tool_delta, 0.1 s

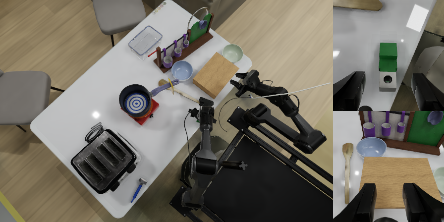R 346 910 399, -60 54 59, 66 -8 74, 29. L 199 1104 244, 6 99 13, 91 0 -41, 54. Camera 1154, 0 97 25, 100 0 0

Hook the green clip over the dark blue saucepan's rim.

R500500500500500500501 L499499506500499500501
